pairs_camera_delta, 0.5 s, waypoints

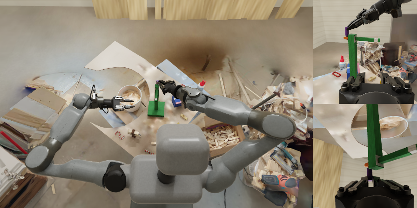R 11 -132 1135, -58 -39 72, -76 57 -30, 12. L -143 0 1155, 94 2 33, 15 87 -47, 36. Camera 1295, -1 -47 -88

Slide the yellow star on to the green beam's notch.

R: position x=+21 y=+16 z=-19 rotation rx=+0.1 ry=+0.4 rz=-0.1 grip=+11 | L: position x=+83 y=+90 z=+70 rotation rx=-3.7 ry=-14.2 rz=-2.1 grip=+4
